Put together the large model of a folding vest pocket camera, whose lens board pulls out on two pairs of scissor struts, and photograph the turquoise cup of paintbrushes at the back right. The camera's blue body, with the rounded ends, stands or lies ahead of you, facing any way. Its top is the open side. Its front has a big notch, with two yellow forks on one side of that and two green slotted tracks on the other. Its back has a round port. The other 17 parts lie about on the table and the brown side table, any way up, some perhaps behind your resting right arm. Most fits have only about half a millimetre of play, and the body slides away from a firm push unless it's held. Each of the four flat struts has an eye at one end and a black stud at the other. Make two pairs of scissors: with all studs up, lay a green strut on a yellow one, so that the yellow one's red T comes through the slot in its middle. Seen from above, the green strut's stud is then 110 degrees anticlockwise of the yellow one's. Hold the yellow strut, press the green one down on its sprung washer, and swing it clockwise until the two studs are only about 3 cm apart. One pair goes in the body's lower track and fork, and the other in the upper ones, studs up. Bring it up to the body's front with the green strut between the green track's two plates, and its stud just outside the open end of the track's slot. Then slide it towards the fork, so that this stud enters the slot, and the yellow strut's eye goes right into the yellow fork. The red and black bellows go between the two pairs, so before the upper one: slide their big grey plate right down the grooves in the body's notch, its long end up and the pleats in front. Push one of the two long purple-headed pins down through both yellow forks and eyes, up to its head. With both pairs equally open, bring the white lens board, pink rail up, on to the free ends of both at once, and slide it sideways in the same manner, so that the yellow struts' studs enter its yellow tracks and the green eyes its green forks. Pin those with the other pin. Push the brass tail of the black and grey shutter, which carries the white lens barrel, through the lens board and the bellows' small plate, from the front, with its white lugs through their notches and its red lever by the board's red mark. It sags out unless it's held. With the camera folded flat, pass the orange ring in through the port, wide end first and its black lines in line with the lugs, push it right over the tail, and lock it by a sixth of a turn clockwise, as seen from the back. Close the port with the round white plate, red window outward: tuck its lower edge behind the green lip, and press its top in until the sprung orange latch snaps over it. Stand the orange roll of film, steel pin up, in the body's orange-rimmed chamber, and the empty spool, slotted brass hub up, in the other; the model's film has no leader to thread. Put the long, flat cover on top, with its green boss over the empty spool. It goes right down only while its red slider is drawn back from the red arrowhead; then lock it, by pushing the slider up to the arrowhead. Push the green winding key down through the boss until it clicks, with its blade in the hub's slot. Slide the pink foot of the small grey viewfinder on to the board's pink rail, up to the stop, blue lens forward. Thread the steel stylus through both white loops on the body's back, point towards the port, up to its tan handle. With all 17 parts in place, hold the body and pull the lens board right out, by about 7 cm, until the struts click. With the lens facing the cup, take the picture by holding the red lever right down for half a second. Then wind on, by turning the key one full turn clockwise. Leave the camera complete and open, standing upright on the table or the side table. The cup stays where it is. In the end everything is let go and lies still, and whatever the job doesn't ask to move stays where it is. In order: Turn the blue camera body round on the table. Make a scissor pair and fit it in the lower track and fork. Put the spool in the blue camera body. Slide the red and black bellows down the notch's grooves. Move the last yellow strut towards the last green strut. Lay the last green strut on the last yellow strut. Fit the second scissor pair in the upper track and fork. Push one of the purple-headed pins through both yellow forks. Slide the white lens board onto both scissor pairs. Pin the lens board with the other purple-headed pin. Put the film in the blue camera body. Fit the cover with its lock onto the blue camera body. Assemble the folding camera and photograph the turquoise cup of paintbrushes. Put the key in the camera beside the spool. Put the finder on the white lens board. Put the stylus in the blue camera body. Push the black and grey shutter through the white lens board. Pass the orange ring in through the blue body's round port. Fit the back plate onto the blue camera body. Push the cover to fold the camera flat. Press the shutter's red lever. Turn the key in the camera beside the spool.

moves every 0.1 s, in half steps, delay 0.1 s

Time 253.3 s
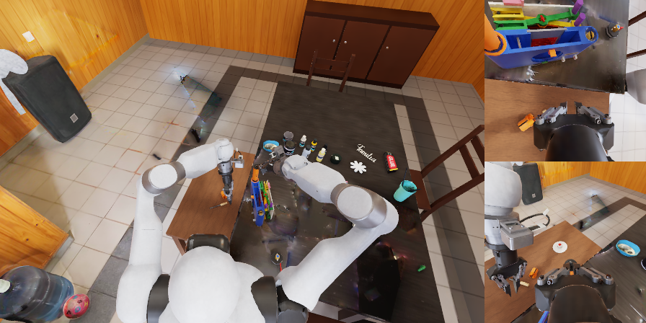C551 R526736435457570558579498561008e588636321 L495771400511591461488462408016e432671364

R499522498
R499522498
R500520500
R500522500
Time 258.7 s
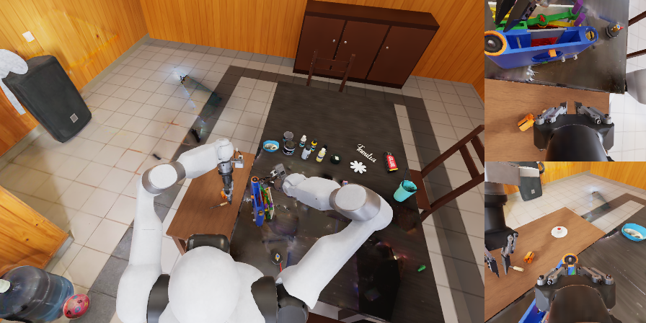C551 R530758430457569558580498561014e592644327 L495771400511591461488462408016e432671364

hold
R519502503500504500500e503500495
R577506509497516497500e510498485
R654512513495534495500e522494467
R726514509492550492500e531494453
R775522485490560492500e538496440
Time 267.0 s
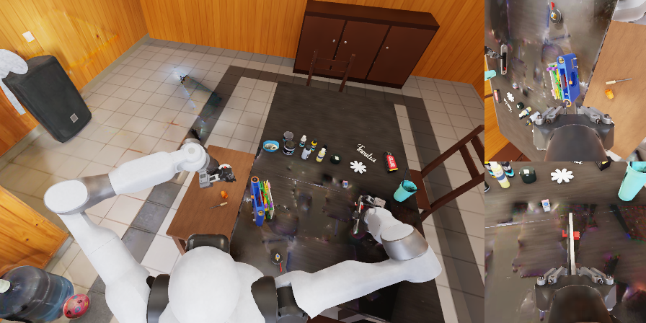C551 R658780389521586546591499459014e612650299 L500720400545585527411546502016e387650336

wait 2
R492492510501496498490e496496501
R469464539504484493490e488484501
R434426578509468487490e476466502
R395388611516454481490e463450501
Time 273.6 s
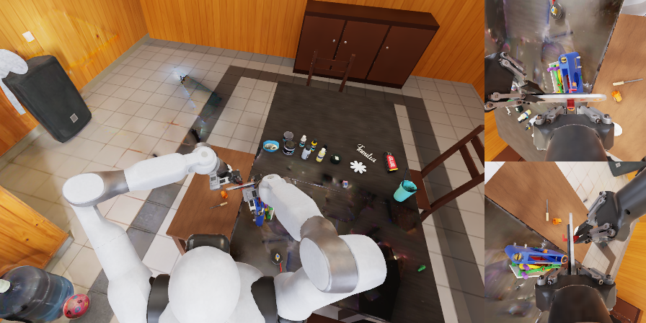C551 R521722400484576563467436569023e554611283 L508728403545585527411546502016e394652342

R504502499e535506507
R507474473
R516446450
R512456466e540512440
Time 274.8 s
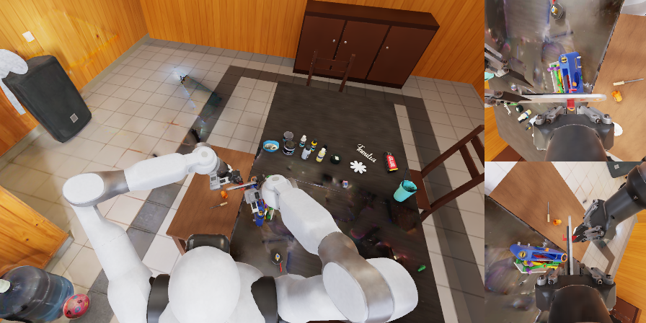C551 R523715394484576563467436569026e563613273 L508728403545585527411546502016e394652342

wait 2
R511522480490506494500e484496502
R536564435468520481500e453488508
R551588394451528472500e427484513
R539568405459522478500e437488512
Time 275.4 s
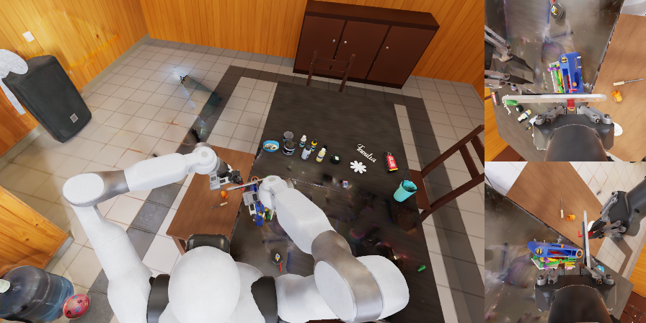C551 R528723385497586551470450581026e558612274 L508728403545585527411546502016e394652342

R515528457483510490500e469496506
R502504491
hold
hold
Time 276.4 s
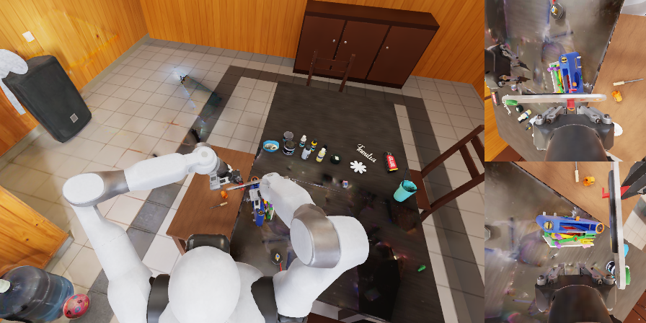C551 R550738396518587546474459587026e549612294 L508728403545585527411546502016e394652342

R518508512
hold
hold
hold
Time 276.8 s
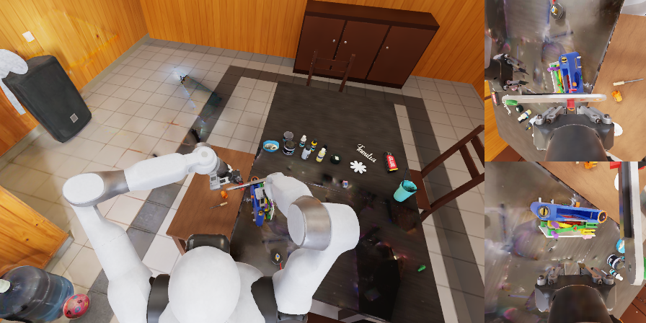C551 R555741399521586547474458587026e549613301 L508728403545585527411546502016e394652342

L502500506502500499490e500500500
L504502524508498498490e503500503
L507506550514496496490e508502506
L507514573519496495490e513502511
L509514591525496493490e518502514
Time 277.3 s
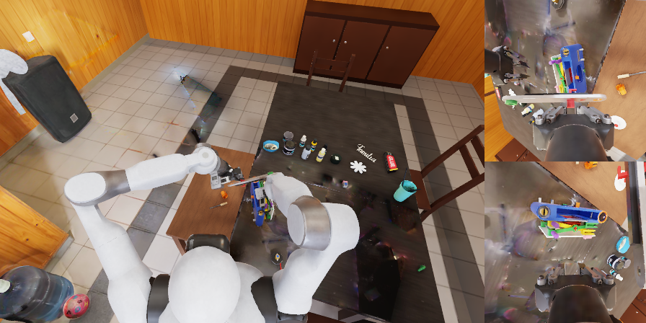C551 R555741399521586547473458587026e549613301 L510728410547582534413548505016e395652343

L510512601531498494490e523504517
L514508606536502495490e526504520
L517506605540508496490e528506521
L522504598545514497490e530506521
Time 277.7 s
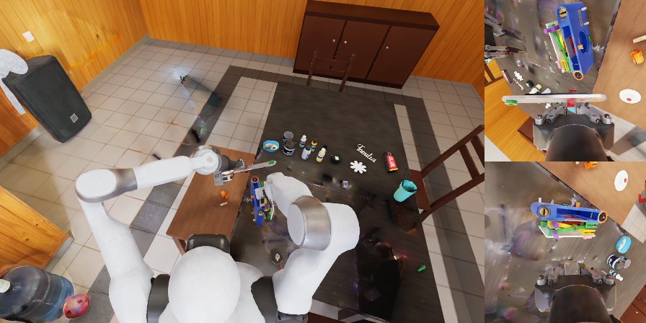C551 R555741399521586547473458587026e549613301 L514728430552568551416550519016e399653346

L525504580545522498490e532508520
L532508560546530502490e533508522
L536514536545536505490e535510522
L539526508541544508490e534510520
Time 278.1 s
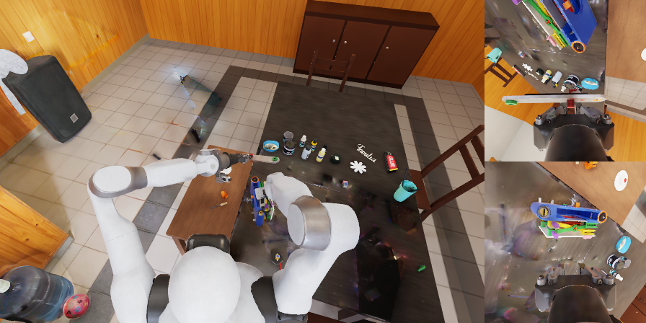C551 R555741399521586547473458587026e549613301 L522727444565548560424540551016e405654351

L539538483538548511490e534512520
L532552463533550514490e532512519
L526564443527552518490e531512517
L514572434522552519490e529510515
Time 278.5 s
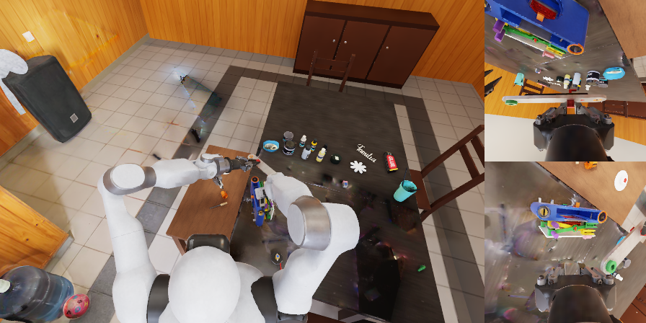C551 R555741399521586547473458587026e549613301 L531734438581539543448517583016e412656354

L502576429517550518490e526510514
L489572437513542517490e523510510
L483564444508534516490e519508509
L485548458506526513490e514506507
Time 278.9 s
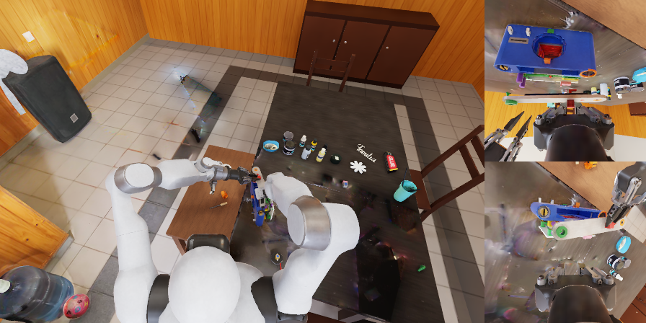C551 R555741399521586547473458587026e549613301 L532748423587546518478502598016e416658357

L490530478504514507490e509504504
L497512495e505502503
L498504499
hold
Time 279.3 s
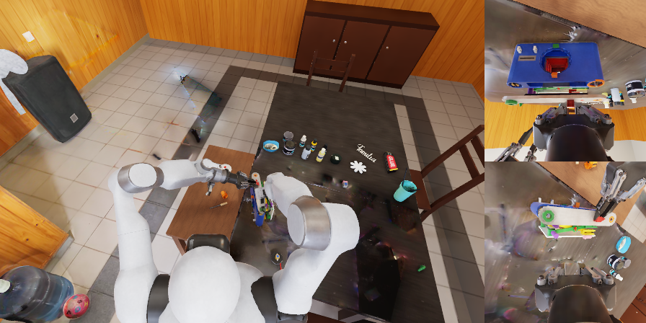C551 R555741399521586547473458587026e549613301 L530753419586550511487500599016e418659358

hold
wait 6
L501506502
L501512502
L501516502
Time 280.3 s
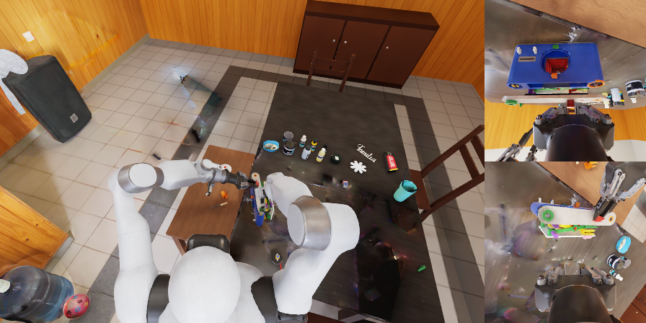C551 R555741399521586547473458587026e549613301 L530754419586550511487499599016e417659358

L499518502e486524508
L499516502498502501490e484528508
L501512504
L503508505
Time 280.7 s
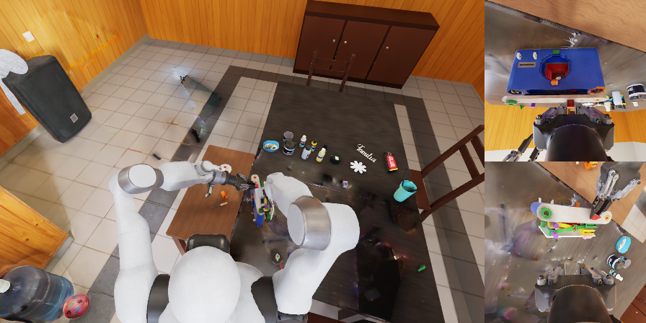C551 R555741399521586547473458587026e549613301 L529758419586550510488500599016e416663359

L502506501
L502502499e486514502
L502500499e484516502
L502500501
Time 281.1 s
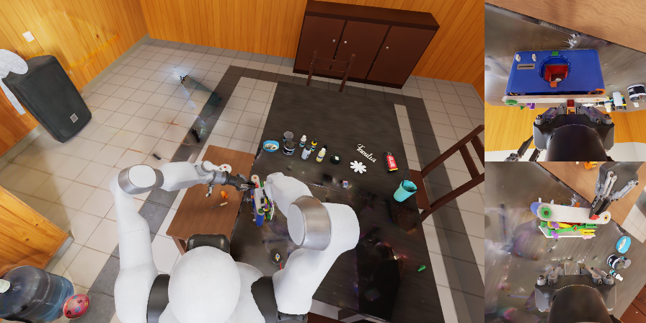C551 R555741399521586547473458587026e549613301 L529759419586550510488500599016e415665360

hold
hold
L501506502
L500514500e488520503
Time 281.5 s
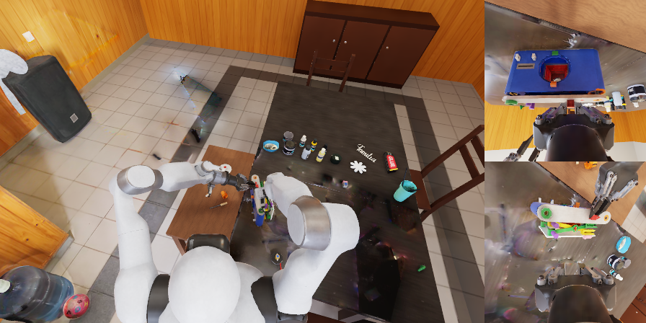C551 R555741399521586547473458587026e549613301 L530759419586550510488500599016e414666360

L502516499e487524506
L501512502
L502506499
hold
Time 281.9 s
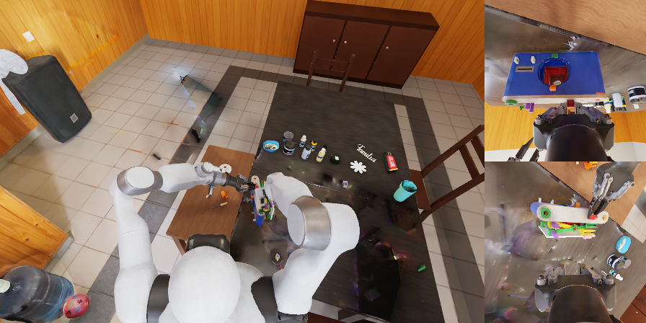C551 R555741399521586547473458587026e549613301 L530761419586550510488500599016e413669360

L499504498
L499504498
L499504498
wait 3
L499502504
L499502511
L498504509
L498502509
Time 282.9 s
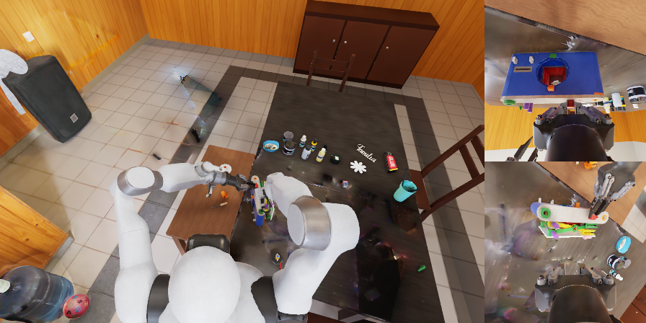C551 R555741399521586547473458587026e549613301 L530761420586550510488500599016e413670361

L499502513
L499502511
L499502504e490512501
Le490510501
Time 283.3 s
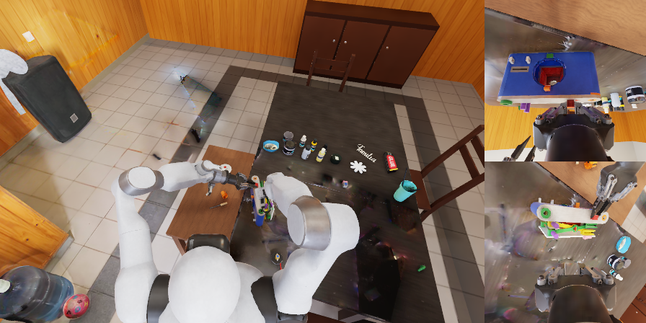C551 R555741399521586547473458587026e549613301 L530761422586550510488500599016e413671361

hold
hold
hold
L498500501500500500514
L498498501500500500514
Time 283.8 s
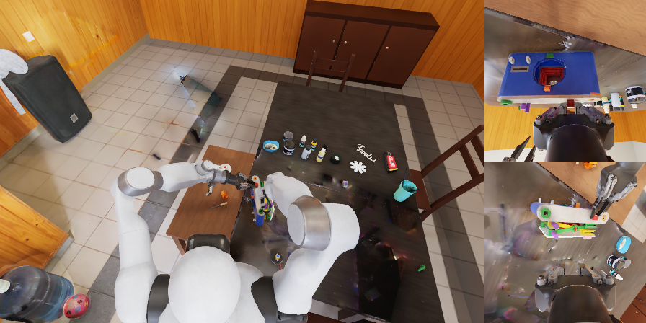C551 R555741399521586547473458587026e549613301 L530761422586550510488500599016e412672361

L498498501500500500512
hold
L470480497
L441464495
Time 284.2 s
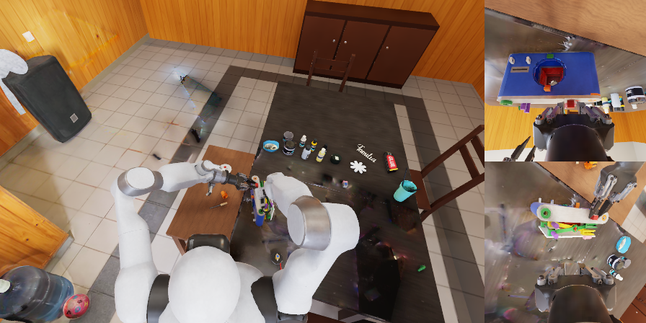C551 R555741399521586547473458587026e549613301 L529761422586550510488500599028e412671361

L452472498
L484492496
L500502494
hold
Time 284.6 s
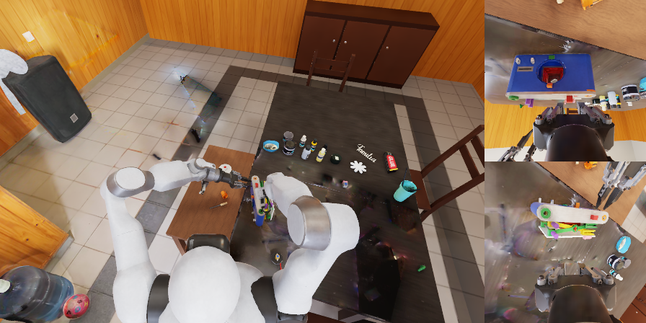C551 R555741399521586547473458587026e549613301 L522756422586549511488500599028e406668358

hold
R508502508502502499500e502502508
R538506527506506498500e516508523
R586516550510510499500e538516542
R637528565514514498500e559528561
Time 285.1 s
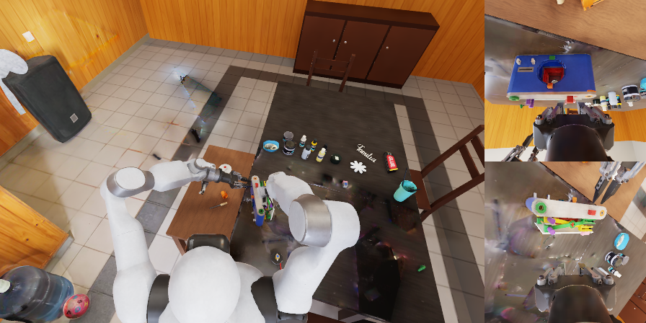C551 R560742404522584550475455586026e551614304 L522757421586550510488500599028e406668358

R691544563517520493500e575540573
R739564544517522485500e588556582
R783586508512524476500e597572584
R814602459504522470500e601588583
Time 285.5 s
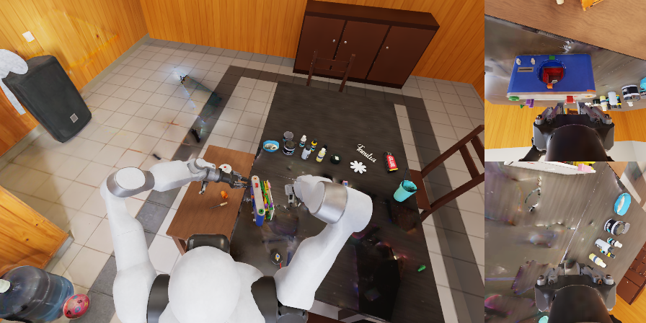C551 R601751416535574557481446582026e566623318 L522757421586550510488500599028e406668358

R695568457499512480500e560556548
R699568423496510476500e562564539
R753578384492502463500e582592545
R698574380487508474500e564572531
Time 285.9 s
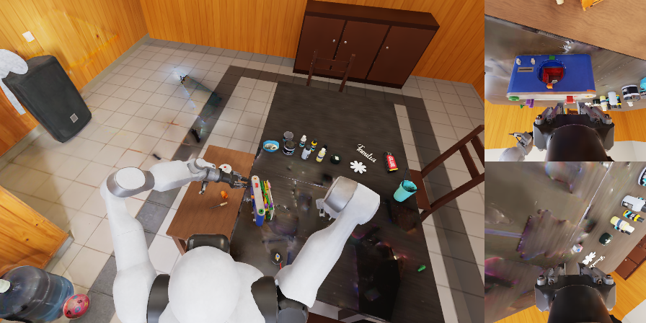C551 R648765406552565556476448582026e581637329 L522757421586550510488500599028e406668358

R671558366483500474500e558572522
R696552334476486465500e569592519
R650554340477498475500e556572510
R619534349475494478500e546566502
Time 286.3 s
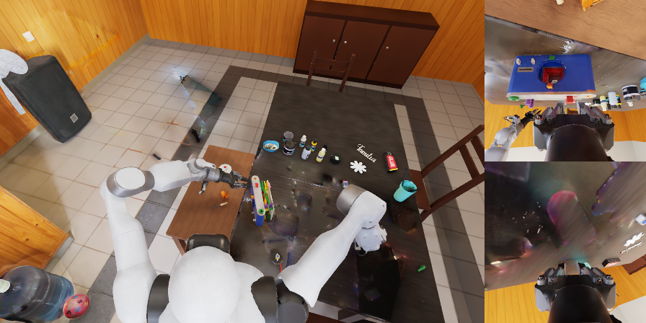C551 R686779376563560549465466587026e595654334 L522757421586550510488500599028e406668358

R622524335469480477500e553578496
R631536269459484478500e562590486
R591518313465484484500e547572483
R559506362471486491500e533550485
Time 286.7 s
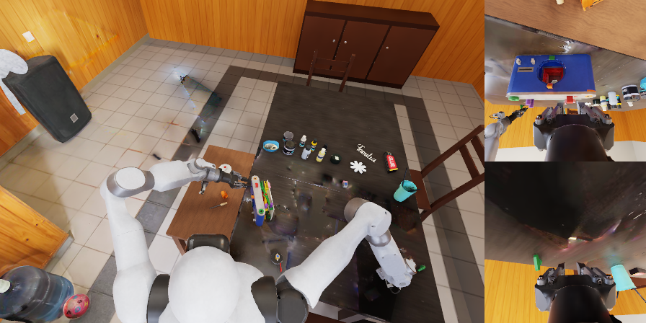C551 R708784342566561544451490587026e605668333 L522757421586550510488500599028e406668358

R531500415482492494500e518530491
R514498467493496498500e507512496
R504502493
R501502498
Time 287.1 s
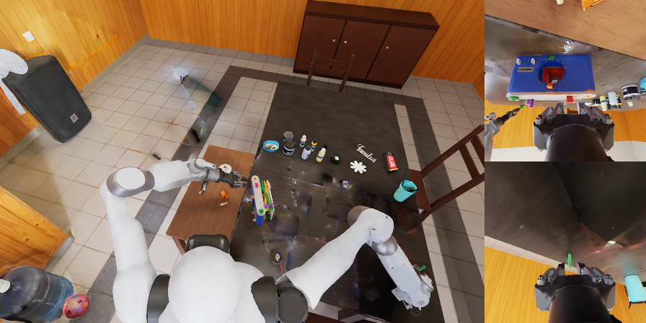C551 R714785328566563541447501584026e609674331 L522757421586550510488500599028e406668358

R499502496
R499502496
R499502496
R499502496
R499502496
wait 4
R503504503500500500493
R507508504500500500493
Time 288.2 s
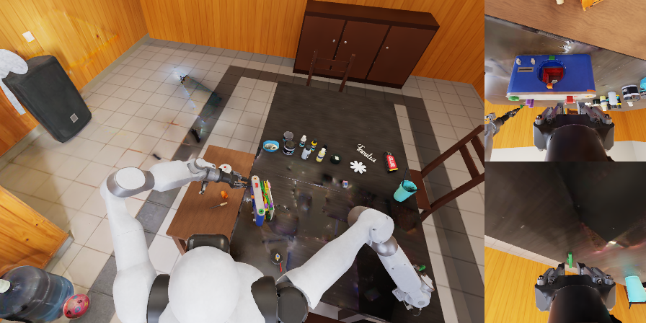C551 R714785327566563541446501584026e609674331 L522757421586550510488500599028e406668358

R510510508500500500495
R509508510
R507506511
R506506509
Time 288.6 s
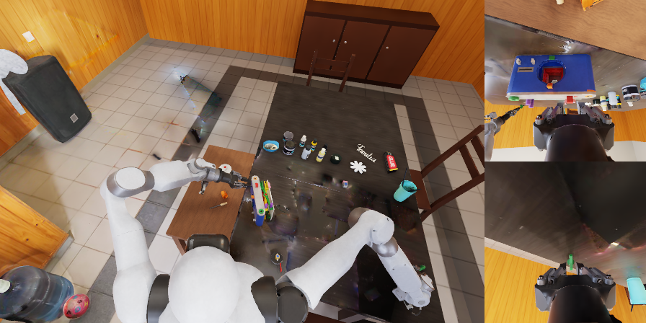C551 R716787328566563541446501584021e610676330 L522757421586550510488500599028e406668358

R508506506
R508504506
R508504508
R508506508
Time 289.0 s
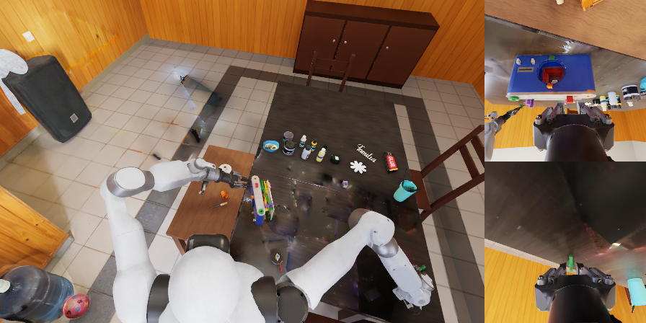C551 R717788329566563541447501584021e610677330 L522757421586550510488500599028e406668358

R508506508
R506504507
R506504509
R508506508
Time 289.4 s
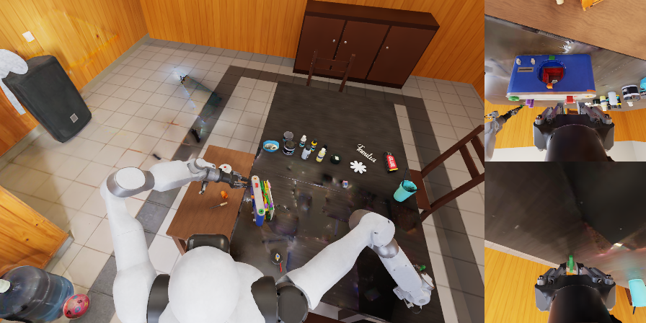C551 R718789330566563541446501584021e611678329 L522757421586550510488500599028e406668358

R508506508
R508504506
R503502505
R503500503
